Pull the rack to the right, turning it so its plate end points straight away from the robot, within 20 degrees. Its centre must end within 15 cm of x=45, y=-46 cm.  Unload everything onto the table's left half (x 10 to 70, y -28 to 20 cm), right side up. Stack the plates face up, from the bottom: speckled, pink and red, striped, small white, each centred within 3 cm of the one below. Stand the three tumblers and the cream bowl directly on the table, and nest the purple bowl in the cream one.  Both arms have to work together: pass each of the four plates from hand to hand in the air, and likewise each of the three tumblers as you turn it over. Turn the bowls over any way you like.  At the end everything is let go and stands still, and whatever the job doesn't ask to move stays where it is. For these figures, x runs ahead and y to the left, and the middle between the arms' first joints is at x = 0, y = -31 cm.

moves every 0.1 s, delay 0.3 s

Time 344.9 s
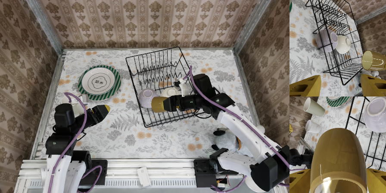C560 R521691349422560520562566543063 L458689342562539568561421490042

R486461483509484533490 L542460490496520468500
R491467486507488525490 L541463492493521470500
R494477489504490518490 L540464491492521471500
R497483492503494511490 L539470494490518475500
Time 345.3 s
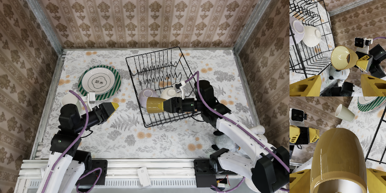C560 R514688346404527510529585544063 L472680341582516555528405485042

R500488493503495507490 L538476496490515479500
R501490493505497506490 L533484498491511486500
R502492494506497505490 L528492500493507492500
R501492494506497505490 L516493501496503495500
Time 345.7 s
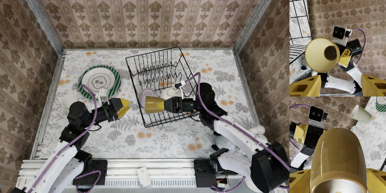C560 R512684344401514505515590542063 L485675340593500537503400494042

R502491494506497504490 L508491501499501496500
R501492494506497504490 L501487501502499496500
R502492494507497504490 L501488500502500497500
R501492495507497504490 L501489500502500497500
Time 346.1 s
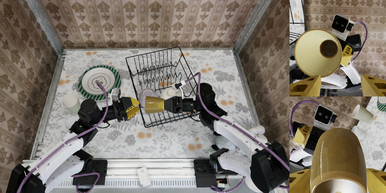C560 R512684344401513504514590541063 L493677340596499529497400505042

R501491496506498503490 L502489499502500497500
R501491498505499503490 L501490499
R501493499504500502490 L501492500
R501496500 L500494501
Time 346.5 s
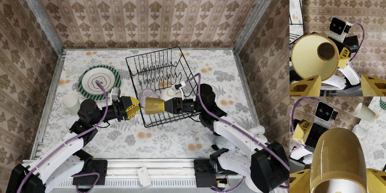C560 R512684343401512502512590542063 L493676340595498530496400504042

L500495500
L500497500
hold
hold
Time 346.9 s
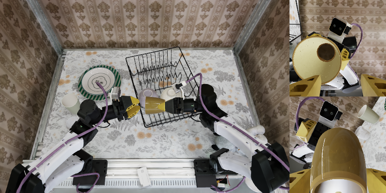C560 R512682342400509501509588547063 L494674340595496530494400503042

hold
L508497507501496498500
L516494514502491496500
L525495515501492496500
L529497516500493498500
L522499513500495499500
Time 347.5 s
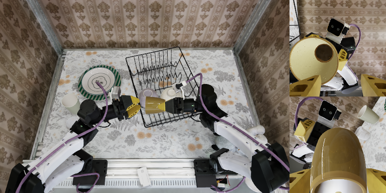C560 R512682342400509502508588547063 L495673340595494530493400502042

L514498508501497499500
L505496505502498499500
L502498503
L501500501501500500460
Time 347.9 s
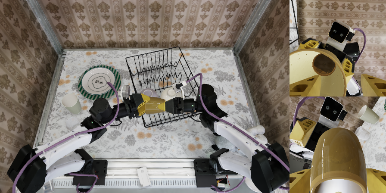C560 R512682342400509502508588547063 L504675343594495533493400504042

L501501501501500500460
L501501500501500500478
R500503501 L500501500499501500494
R500503502 L500501500499501499494
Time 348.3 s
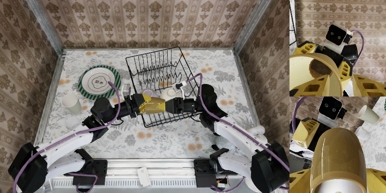C560 R512682342400509502508588547063 L505673344594494535492400503022

R500503501 L500501500499501499494
R500503501 L500501499
R499502501 L500500499
R499502501
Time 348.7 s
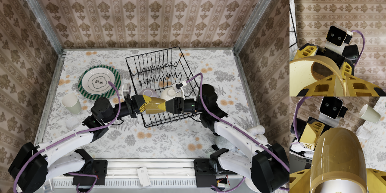C560 R512681342400508501508589545063 L505674345593494535493400501006

R499502501
R499503500501500499527
R499503500501500499527 L500501498
R505504498498499499523 L498503498498501501494
R509505495492497498500 L496508497500502503494
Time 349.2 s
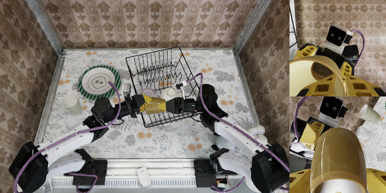C560 R513681342400508501508589546064 L505674345593494535493400501006

R520509496487499496500 L485518499498500508494
R530510497484502495500 L475527500497498513494
R532515507483508489479 L462537502497494521494
R527519512483511483479 L457547502498491529494
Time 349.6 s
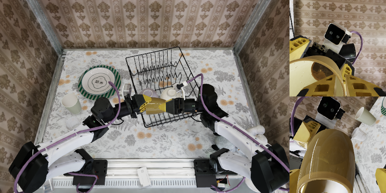C560 R514683343401511503511586549088 L505673345594493534491401506006

R520519519486512477489 L456556504499490537494
R519522527488515471500 L455558505500490542494
R519528531488515467500 L455551506502491544494
R521530532488515464500 L453543505504493545494
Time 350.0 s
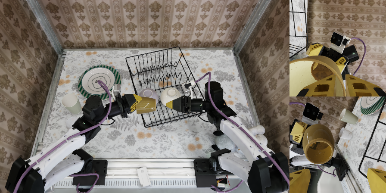C560 R523688347403521512524588541068 L495676347591502541499400507006

R521527530489513463500 L451541505505495546494
R520525528490511463500 L449541504504496547494
R519523525490509463500 L449542504502498548494
R519522525489508463500 L449544504499500549494
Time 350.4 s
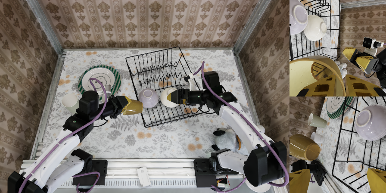C560 R529695360420555524560574532068 L482688351578535552535407510006

R519520524489507463500 L448542504497503550494
R519519523489506463500 L448540503496505549494
R517518522490504464500 L447538502494507549494
R515518522490503465500 L447535501493509548494
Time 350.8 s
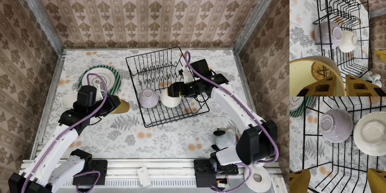C560 R533701371448582525585546527068 L469696355557560557566426511006

R510521518489502472500 L448533502491510546494
R507525513489503478500 L449531502490512545494
R504530504488504486500 L458532502491512538494
R500532499488506491500 L465534502492512531494
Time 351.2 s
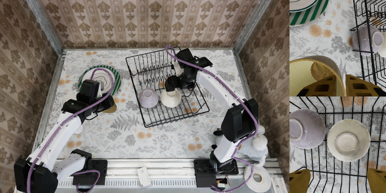C560 R535706380475595521594518528068 L459704359534578553588453512006

R498525496490506495500 L475538498494510522494
R497518496492507497500 L482543495495508515494
R496508497495507499500 L486544487494507512494
R496503497496507500500 L487539484492506510494
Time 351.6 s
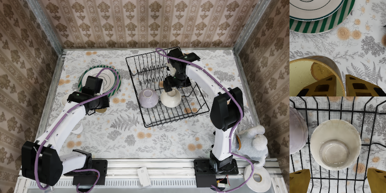C560 R537716385494599511595502531068 L448714364510588546599485507006

R496501497497507500500 L488524487494505509494
R496501497497508500500 L489515490495505508494
R496502497496508500500 L489511489495504508494
R496501496496508500500 L489512488494504508494
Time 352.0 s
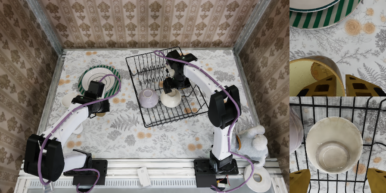C560 R537719384496600509595501531068 L447724363507590543599490505006

R497502496497507501500 L489513487494504508494
R498502496497507501500 L489513487494504508494
R499501497498506501500 L490512487494504507494
R499501498498504501500 L492509489495503506494
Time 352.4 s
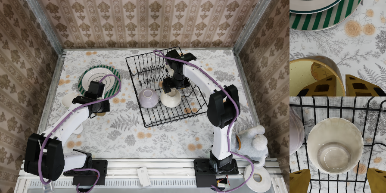C560 R536719385497600508595501531068 L447725363507589544599490504006

L494506491496502504494
L497504493497501502494
L498502495
L500501497
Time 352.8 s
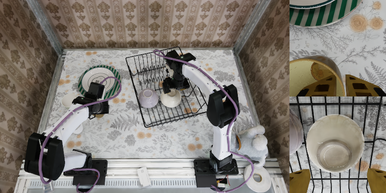C560 R536720384497600506597501526068 L445727361503591541600496501006

hold
hold
L501498501
L501498501
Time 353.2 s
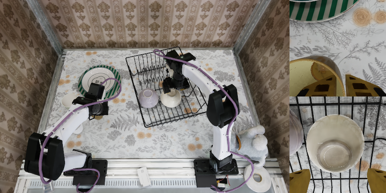C560 R536720384497600506597501525068 L444728360502592539600497500006

L501498501
L501498501
L501498501
L501498501
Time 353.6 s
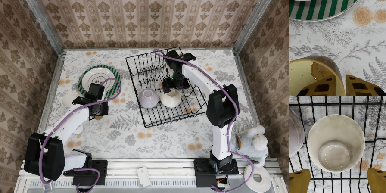C560 R536720384497600506597502525068 L444728360502592539600497500006

hold
R498505502 L500504502499499501494
R496511504499499499500 L499509503498499502494
R495518505497499498500 L499514503496499503494
R495522505496499497500 L499517503495499503494
R496518503497499498500 L499513504497500503494
R498512501498499499500 L500508504
R498504500 L501503505501500501530
R498502501 L501501506502500501530
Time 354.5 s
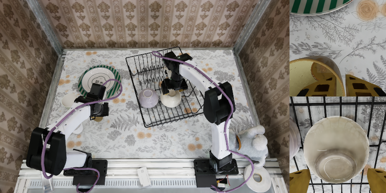C560 R535725385499600502597501525068 L443731359500594534600499501006

R498502501 L501496505504500500522
R498502501 L501491505506500499500
R498502501501499499460 L501477504511500497500
R498502501501499499460 L501464502516500496500
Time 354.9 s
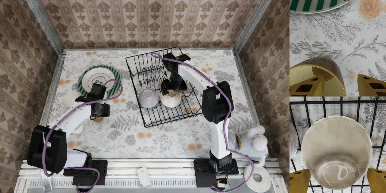C560 R535727384500600500597501525068 L443733359499595533600500501034

R500499500501500499460 L505451500517500493500
R501496499501500499460 L508447497514501490500
R502485496503500500460 L515452493509501484509
R503473493505500501490 L524451494507501477509
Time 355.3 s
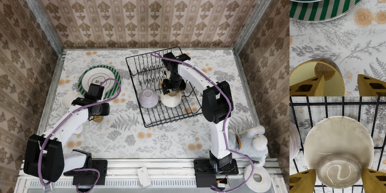C560 R535727385499600500597501525054 L443725360502590543600497501034

R504453490509500502490 L531455493506501470505
R506433486513500504490 L534458490505501466500
R505415486518500507490 L536460488504502464500
R504408487520500508490 L537460487503503463500
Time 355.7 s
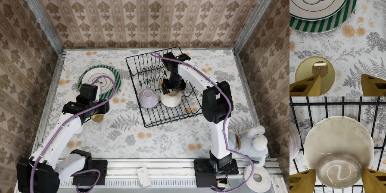C560 R535726385499600500597501525054 L446712358513583554599484501043

R498418490519501513490 L537460486502504462500
R491428493518502518490 L537460486502505462500
R484445487515504527490 L537459486502507462500
R478454483514505535490 L537459486502509462500
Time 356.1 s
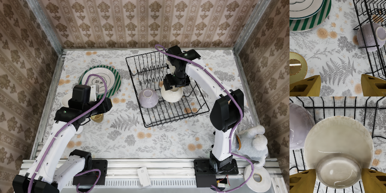C560 R535709382493599511596504527054 L453703355533575558591458501043

R475463478511505541490 L537457487502511463500
R471463480511504544490 L537455486502512463500
R470461484511503547490 L536451485502514464500
R469458484512502548490 L535449484503515465500
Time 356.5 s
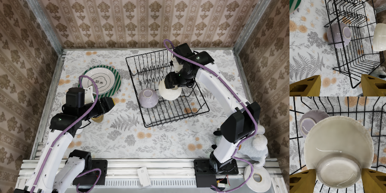C560 R532695374473594521594521525054 L462693350559557557569428501043

R468455482512499549490 L536447482503517466500
R468451481512496550490 L535447480503518467500
R468448480513493550490 L536448479501519468500
R470446478513490549490 L534449479500519470500
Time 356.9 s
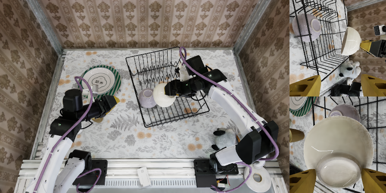C560 R527693364444579523582553519054 L470683347578536552543410499043

R471445474513487547490 L534457484499515475500
R474443471514485546490 L534466489498512480500
R477447470512485541490 L529478494498509487500
R480451468510485537490 L522489502498504493500
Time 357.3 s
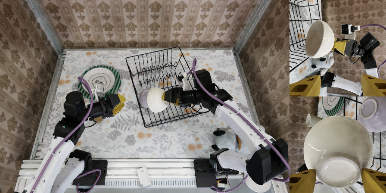C560 R521692355418553521557581518054 L480673342591514540515401499043

R484459473508488529490 L513493504500501496500
R490467477505491522490 L507492501502501497500
R495467485507494516490 L504491500504501497500
R498467490510496513490 L503490500505501497500
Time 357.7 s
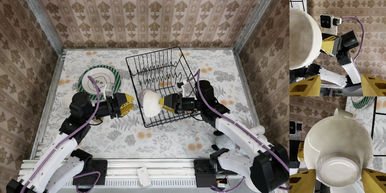C560 R515690348404527513528595516053 L488669340595506530505400504043

R499468492512496511490 L503490500505501497500
R500472492513497509490 L503491499505501497500
R500475492512497508490 L503491499505501497500
R500476492512497508490 L503492499504501498500
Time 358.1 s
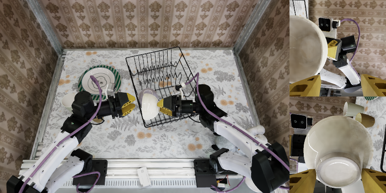C560 R513688345402518509519597511053 L489670340595507530505400507043

R500477493512497507490 L502495500503501499500
R500480496511498506490 L501498501
R499485499508499505490
R499491501506500503490
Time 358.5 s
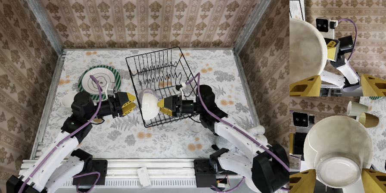C560 R513686344401515508516598514053 L490668340596504529503400503043

R500495501504501502490
R500498502
hold
hold
